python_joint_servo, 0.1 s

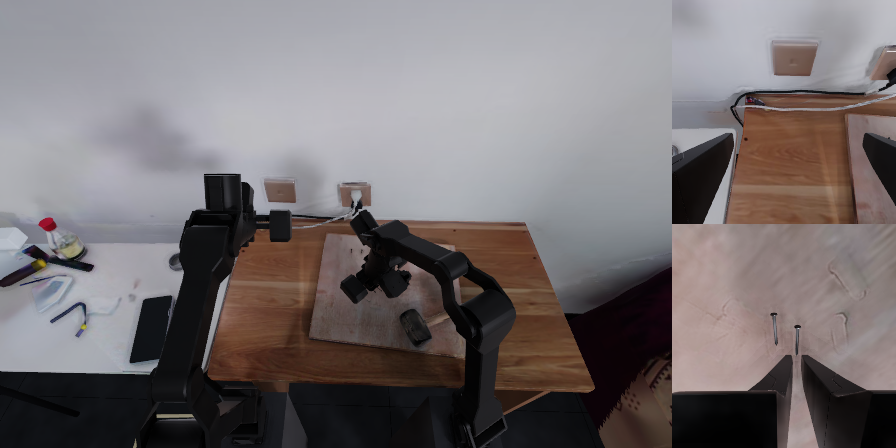R joints 30 112 79 -50 -1 168, 334 -37 34, 10 7 -99, -66 75 -1, 6. L joints 1 69 73 -45 1 0, 348 235 276, 75 0 -66, 0 -100 0, 86. Camera -118 47 838, 63 1 -77, 2 -100 0
right.servo_j([0.520, 1.954, 1.375, -0.873, -0.017, 2.934])
right.gripper.move(0.006)
left.servo_j([0.022, 1.211, 1.275, -0.781, 0.014, 0.008])
left.gripper.move(0.086)

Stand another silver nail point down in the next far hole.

right.servo_j([0.502, 1.831, 1.219, -0.728, -0.046, 2.921])
right.gripper.move(0.007)
